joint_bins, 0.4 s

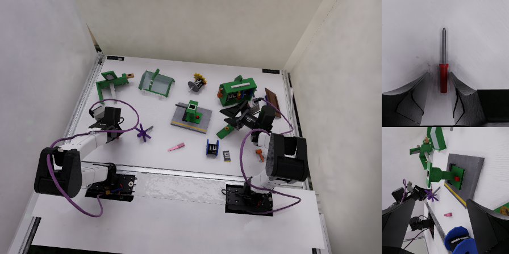R joints -5 91 30 39 -52 56, 343 -178 123, 62 75 -23, 8 -35 -93, 88. L joints -2 68 25 -18 -29 -40, 232 364 24, 44 48 -76, 73 -69 -2, 34. Camera -161 -50 922, 47 3 -88, 10 -99 2

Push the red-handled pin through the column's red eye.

128 128 128 128 128 128 255 128 128 128 127 127 127 99
